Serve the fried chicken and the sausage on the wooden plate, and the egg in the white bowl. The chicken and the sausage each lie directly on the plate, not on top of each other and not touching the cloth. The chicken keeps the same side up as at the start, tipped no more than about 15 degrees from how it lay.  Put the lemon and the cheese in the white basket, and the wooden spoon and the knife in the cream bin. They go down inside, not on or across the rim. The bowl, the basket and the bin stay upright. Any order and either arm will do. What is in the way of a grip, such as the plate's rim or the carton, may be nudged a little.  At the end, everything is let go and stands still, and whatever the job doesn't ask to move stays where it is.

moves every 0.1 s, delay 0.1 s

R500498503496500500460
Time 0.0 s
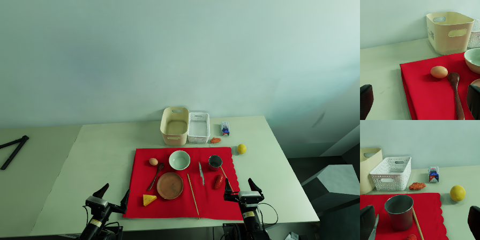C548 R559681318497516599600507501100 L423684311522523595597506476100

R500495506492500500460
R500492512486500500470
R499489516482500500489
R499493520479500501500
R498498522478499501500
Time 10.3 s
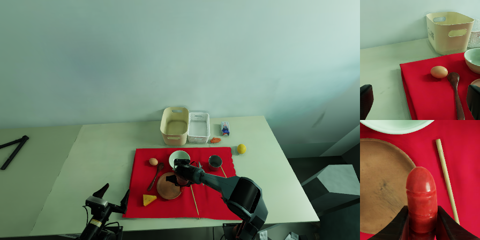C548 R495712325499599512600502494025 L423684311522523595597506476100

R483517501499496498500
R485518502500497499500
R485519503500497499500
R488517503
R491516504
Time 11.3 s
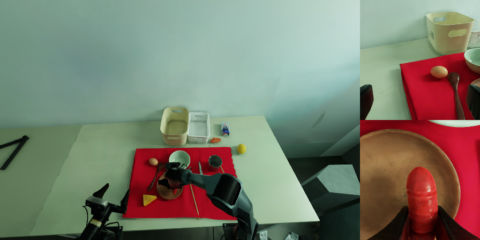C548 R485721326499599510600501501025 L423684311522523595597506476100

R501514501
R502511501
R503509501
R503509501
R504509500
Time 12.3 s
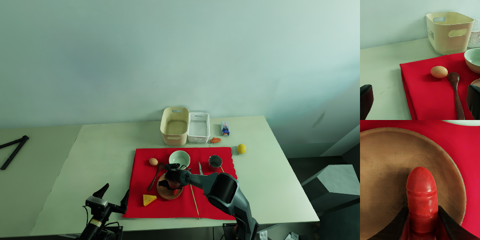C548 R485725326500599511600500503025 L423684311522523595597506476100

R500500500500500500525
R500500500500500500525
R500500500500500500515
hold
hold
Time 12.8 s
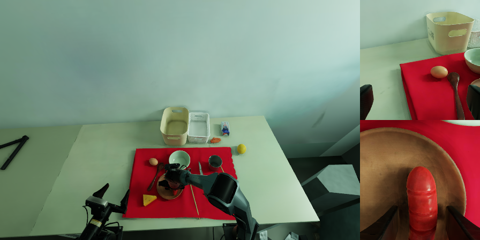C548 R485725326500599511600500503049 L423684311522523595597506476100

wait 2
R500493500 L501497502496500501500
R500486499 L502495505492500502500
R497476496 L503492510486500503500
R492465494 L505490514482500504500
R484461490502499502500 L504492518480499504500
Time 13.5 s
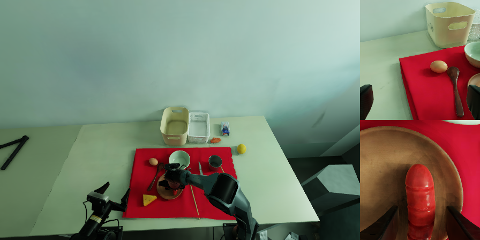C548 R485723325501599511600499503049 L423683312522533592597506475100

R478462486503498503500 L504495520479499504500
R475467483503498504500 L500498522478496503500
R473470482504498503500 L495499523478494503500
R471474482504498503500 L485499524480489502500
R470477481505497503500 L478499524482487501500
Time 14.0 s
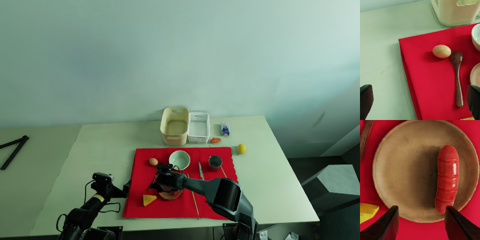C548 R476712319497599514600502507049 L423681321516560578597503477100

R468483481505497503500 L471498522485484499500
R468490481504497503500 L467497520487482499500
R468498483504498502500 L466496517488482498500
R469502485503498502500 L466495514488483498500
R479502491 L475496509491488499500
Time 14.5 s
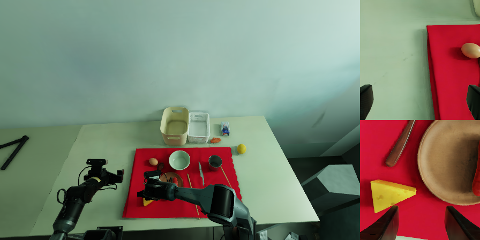C548 R463708310492598520599506512049 L411679329500575566600500500100

R483505494502499501500 L480497506492491499500
R484507496 L483498505493492499500
R484508498 L484498506494493499500
R485507498502500501500 L487498505495494500500
R488505499 L492499503496496500500
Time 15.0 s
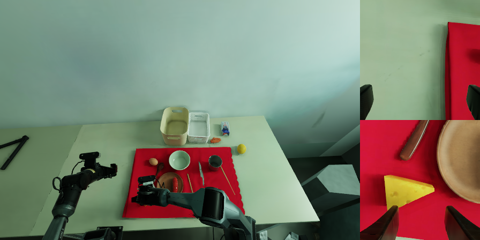C548 R457713307493597522599505513049 L403679332493581558599499512100

R491504501 L496499501498498500500
R492504502 L498499501
R493504503 L498499501
R493504503
R493503503
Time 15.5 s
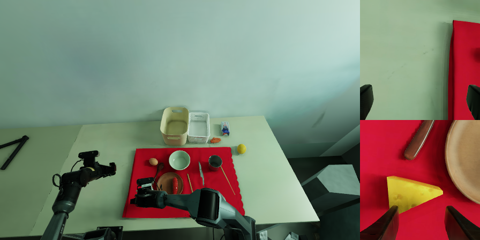C548 R455716307493597523599504513049 L401679332492583556599500515100

R494501503
R495498502
R495496502
R495495502
R496495502
R496496502
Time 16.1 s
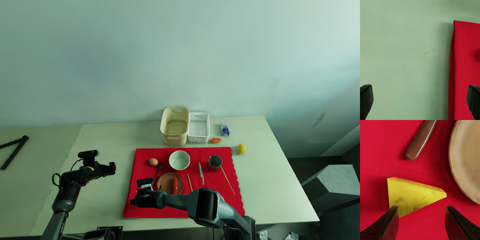C548 R454718307492597523599505513049 L401678332492583555599500515100

R497496501
R498497501
R499498501
hold
hold
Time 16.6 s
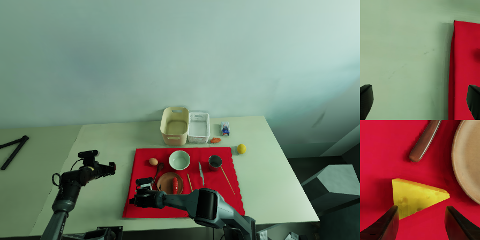C548 R453717308491597523599506513049 L401678332492583555599500515100

hold
R500503501500499500529
R499506502500499500529
R498512504499499501515
R499516505498500501500
R500518506497500500500
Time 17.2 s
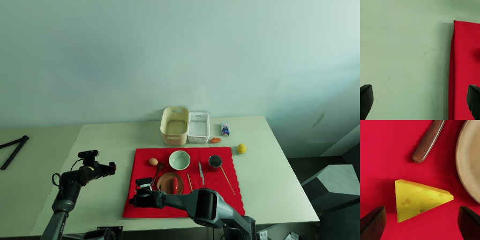C548 R452718308489597523599508514077 L401678332492583555599500515100

R502517504496500499500
R503516502496499499500
R502514501496499499500
R501513502497499500500
R502513502497500499500
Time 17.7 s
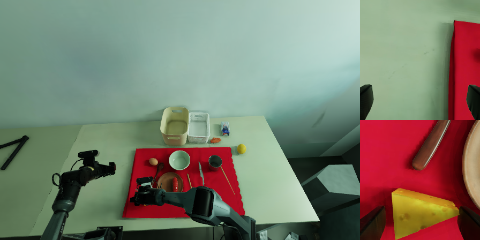C548 R451723310489597520599508514077 L401678332492583555599500515100

R501512501497500500500
R502509500
R501506500
R502505499
R503505499
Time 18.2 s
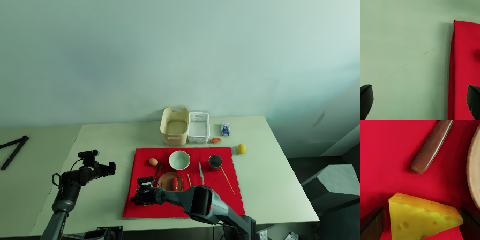C548 R451725311488597519599509514077 L401678332492583555599500515100

R503505499
R503505499
R503504499
R503503499
R502502499
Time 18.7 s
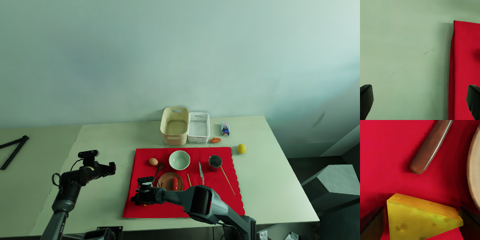C548 R451726311489598518599509514077 L401678332492583555599500515100

hold
hold
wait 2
R500500500500500500494
R500500500500500500494
R500500500500500500488
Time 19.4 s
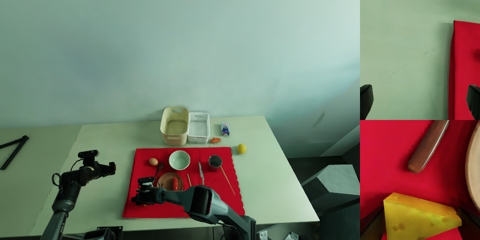C548 R452727311489598518599509514074 L401678332492583555599500515100

R500500500500500500488
R500500500500500500488
R500500500500500500488
R500500500500500500488
R500500500500500500494
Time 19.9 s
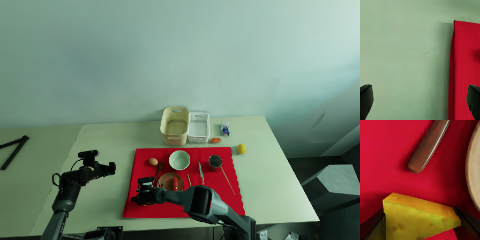C548 R452727311489598518599509514065 L401678332492583555599500515100

R500500500500500500494
R501488499500500500494
R501477498500500500504
R502467497
R501459497
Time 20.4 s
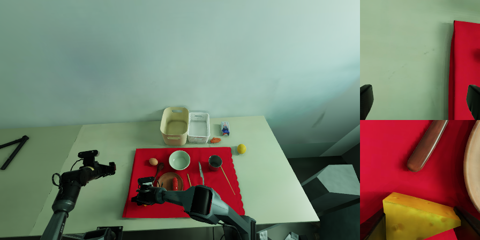C548 R452725310490598517599508514065 L401678332492583555599500515100

R499466497
R498478498
R498487498
R498490499
R498490499
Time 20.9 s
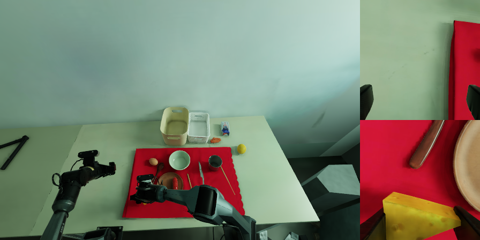C548 R453718310490598517599508513065 L401678332492583555599500515100

R498490499
R498491499
R498494499
R499497499
hold
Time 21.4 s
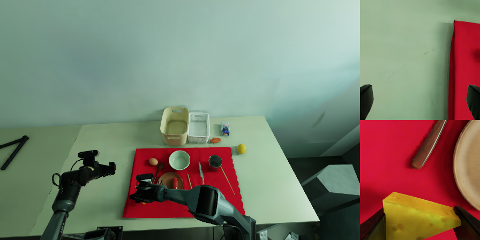C548 R452716310489598518599509513065 L401678332492583555599500515100

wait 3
R504498506500502500500
R507496512500504500500
R514493521499507500500
R520491530499510500500
R524489535500512501500
R526489536500512501500
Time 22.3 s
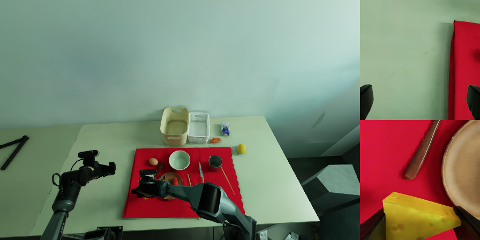C548 R455712316489598518599510507065 L401678332492583555599500515100

R527489535500512501500
R528490535500513500500
R528490534500513500500
R528490534500513500500
R527488534500512501500
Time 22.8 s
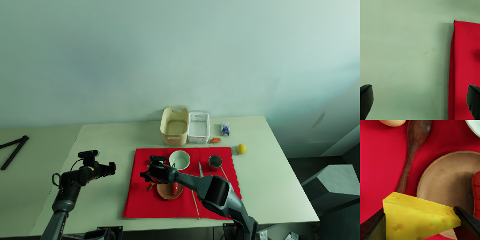C548 R465706331490597521599512491065 L401678332492583555599500515100

R526487535501513501500
R525485535502513502500
R524485535502513502500
R525484535502512502500
R526484536502512502500
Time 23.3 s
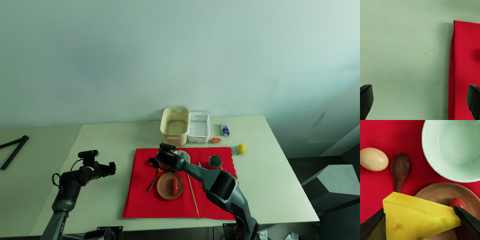C548 R474701345491597523596515476065 L401678332492583555599500515100

R527485536503512502500
R527485536503513502500
R527486535503513502500
R527486536504513502500
R528489536504513502500
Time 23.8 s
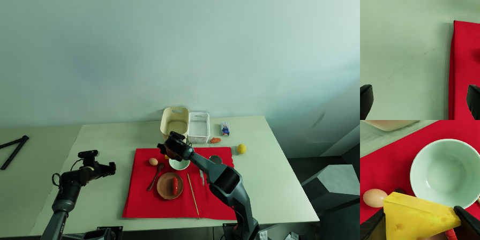C548 R483694359492596528590519461065 L401678332492583555599500515100

R529490537504513501500
R530493537503513501500
R531495537503513501500
R531498536503513501500
R531499536503513501500
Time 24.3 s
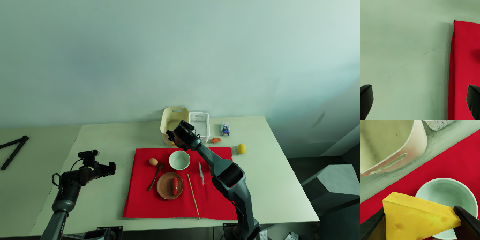C548 R493687373492594534582526448065 L401678332492583555599500515100

R531500537503513501500
R532501537503513501500
R532502537504512501500
R533503536504512501500
R533505537504512501500
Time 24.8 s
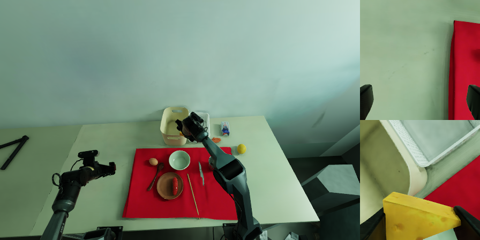C548 R504685387495591540571532437065 L401678332492583555599500515100

R532506538504512502500
R531509538505511502500
R531511538505511502500
R529513539506510502500
R527515541507509502500
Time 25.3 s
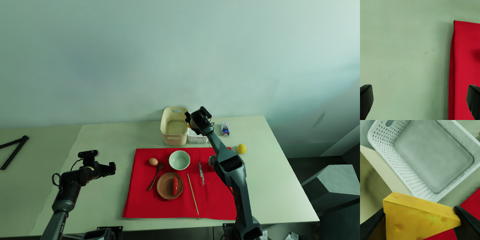C548 R515686401497589546560538430065 L401678332492583555599500515100

R524520541507508502500
R521524541507507502500
R517528539507505502500
R514531538507504502500
R510534536507502501500
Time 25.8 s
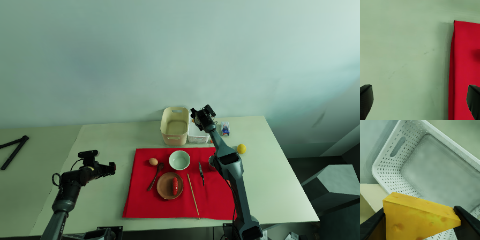C548 R522693416498585553552546428065 L401678332492583555599500515100

R506535534507501501500
R503538531507500501500
R501538528507499501500
R502527521505500501500
R502524518504500501500
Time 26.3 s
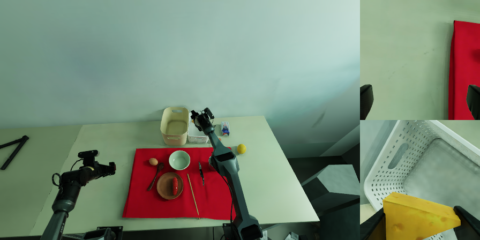C548 R522708426496581558550552431065 L401678332492583555599500515100

R502521516504500501500
R502521515505499500500
R502520513504499500500
R502519511
R504518509
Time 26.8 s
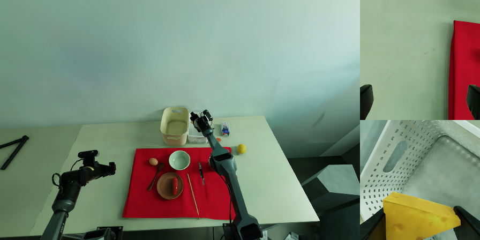C548 R521715430494579561550555434065 L401678332492583555599500515100

R504515508
R504513508
R504512508
R505513508
R505513506
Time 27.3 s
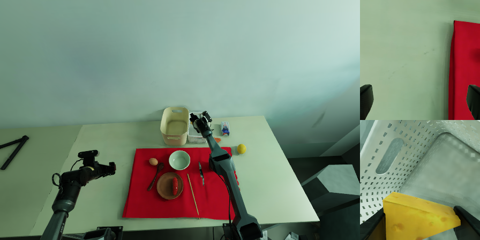C548 R520719433494578562550556434065 L401678332492583555599500515100

R506512504
R506510502
R506508502
R505507501
R505507501
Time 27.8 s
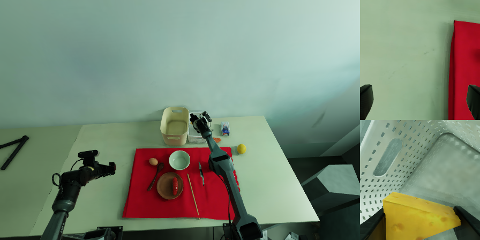C548 R521720434494578563551557435065 L401678332492583555599500515100

R505507501
R504507501
R503506501
R501503501
hold
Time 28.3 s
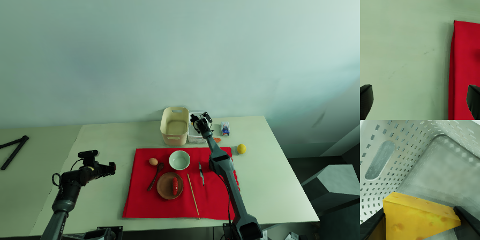C548 R522722433495578562551555434065 L401678332492583555599500515100

R499497501
R499497501
R500497501
R500498501
R499498501
R500498501
R500498500
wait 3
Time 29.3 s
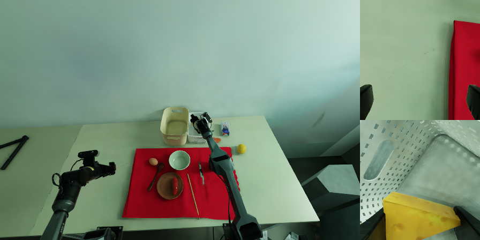C548 R522723434495578562551556434065 L401678332492583555599500515100

R500498500
R500498500
hold
hold
hold
R500499500500500500518
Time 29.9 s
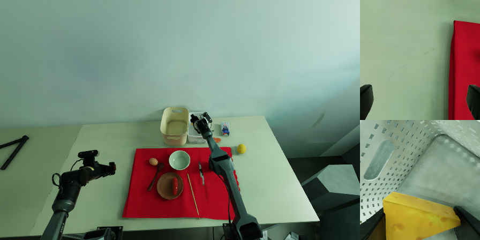C548 R522722434495578562551556434065 L401678332492583555599500515100

R500499500500500500518
R500499500500500500510
hold
hold
hold
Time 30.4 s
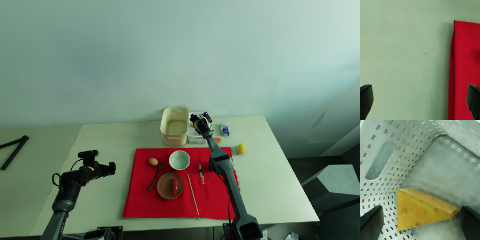C548 R522722434495578563551556435082 L401678332492583555599500515100

R500493497
R500486495
R502475490499501500500
R502469487498501500500
R504467484496502500500
R507467481494503500500
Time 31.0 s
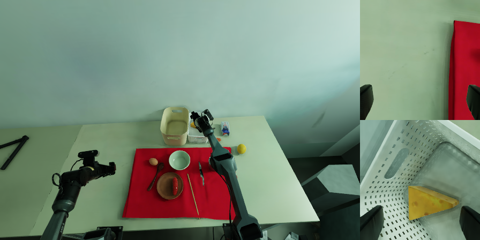C548 R523712431495578562550556434082 L401678332492583555599500515100

R511472477492502499500
R513474475491500498500
R519479474490497497500
R525484473489495496500
R530493472489493495500
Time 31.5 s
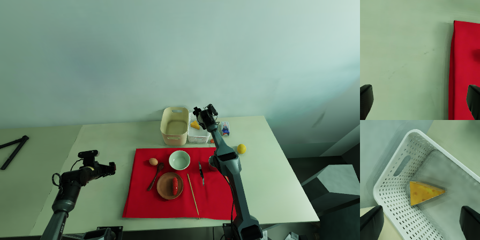C548 R528697423498583556552549430082 L401678332492583555599500515100

R532498471489491495500
R532502471490489495500
R532504471490489496500
R532506472491489496500
R531507472492489496500
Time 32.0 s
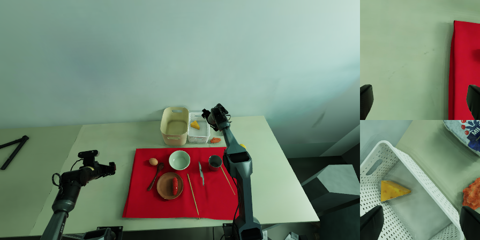C548 R542694413498589545563536431082 L401678332492583555599500515100

R531509471492489496500
R531510471492489496500
R531509473493489496500
R531509474493489496500
R532510474493490496500
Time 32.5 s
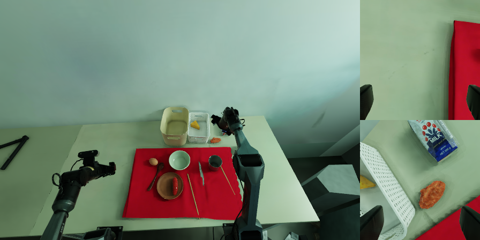C548 R557695402499594535575524439082 L401678332492583555599500515100

R532511473492490496500
R532512472492491497500
R532512472492491497500
R532514473491491497500
R532515474491491497500
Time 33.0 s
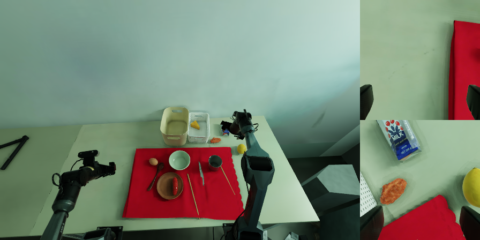C548 R572697392501596527584514447082 L401678332492583555599500515100

R531519475491491497500
R529521476492491497500
R519517483494494498500
R516518487495495499500
R514520491496496499500
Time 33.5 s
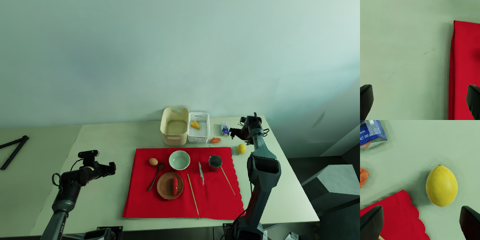C548 R583702384502598519589507456082 L401678332492583555599500515100

R514522492496496499500
R512522494496496499500
R508523495497497499500
R505523497497498500500
R504522498
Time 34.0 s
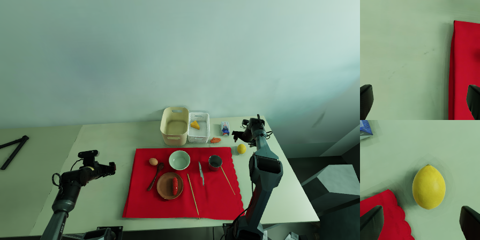C548 R588706382502599516591504460082 L401678332492583555599500515100

R504521498
R503521498
R503521498
R502520498498499500500
R502517497
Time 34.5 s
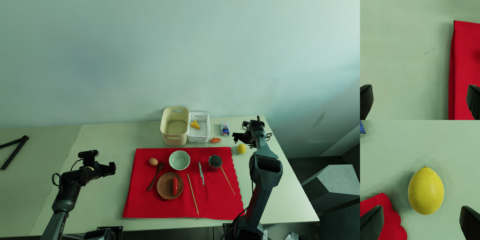C548 R589710383503599516592504460082 L401678332492583555599500515100

R501514497
R501512497
R501512498
R501512498
R501510498
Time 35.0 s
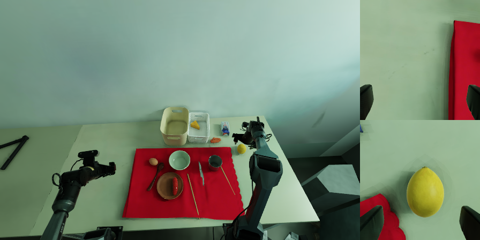C548 R589712382503599516592504461082 L401678332492583555599500515100

R500506498
R500503499
hold
hold
hold
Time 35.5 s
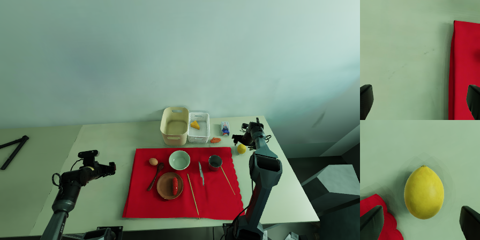C548 R589714382502599514592503461082 L401678332492583555599500515100

R501510502499500500493
R502517503499500500493
R502520504
R502514503
R502511503
R502510503
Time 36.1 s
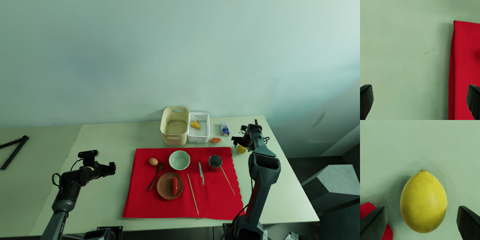C548 R590720383502599513592503461076 L401678332492583555599500515100

R501510502
R501509502
R501509502
R501508502
R501508502
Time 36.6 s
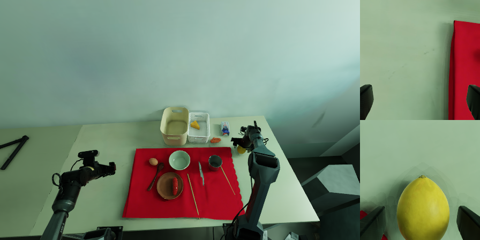C548 R590724383502599513592503461076 L401678332492583555599500515100

R501506501
R501503501
hold
hold
hold
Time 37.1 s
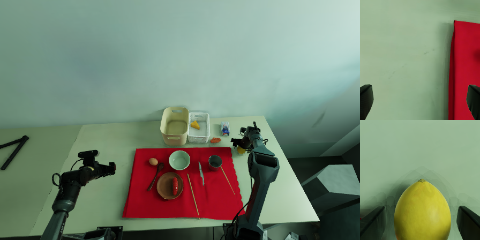C548 R591726384502599513592503461076 L401678332492583555599500515100

hold
R500500500500500501494
R500500500500500501494
R500500500500500500488
R499499501500501500488
R498499501500501501488
R498499501500501501488
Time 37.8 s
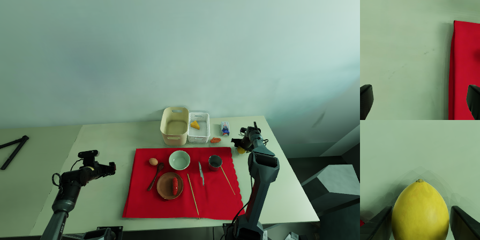C548 R591726384502599513592503461058 L401678332492583555599500515100

R499499501500500500488
R499499501500500500488
R499499500500500500494
R499499500500500500494
R499488499500500500494
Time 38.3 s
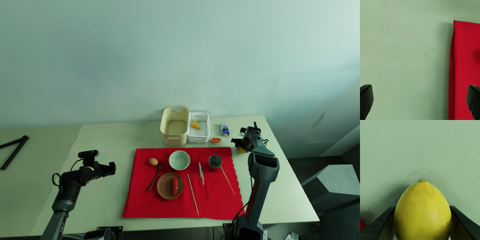C548 R591726384502599513592503461053 L401678332492583555599500515100

R500477498500500500504
R500467498
R500459498
R500466500
R500478501
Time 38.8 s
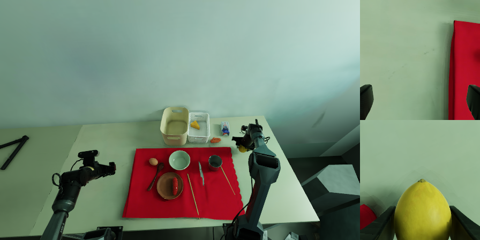C548 R591719383502599511592503461053 L401678332492583555599500515100

R500488501
R500491501
R501491501
R501491501
R500492501
R500494501
